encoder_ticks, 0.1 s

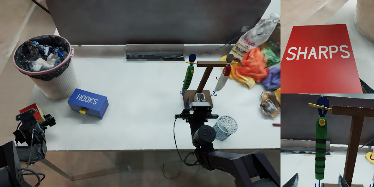R joints 18 98 32 73 17 -2, 447 -206 185, 100 3 8, 3 -100 1, 44. L joints 24 99 33 42 -11 -6, 372 515 55, 71 55 -45, 61 -79 0, 87. Camera -1 6 867, 57 2 -82, 5 -100 1
2250,3168,2416,2882,2237,2029,44,2325,3177,2418,2522,1922,1985,87

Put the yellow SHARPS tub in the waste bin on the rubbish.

2250,3168,2416,2882,2237,2029,45,2328,3203,2432,2537,1926,1991,88
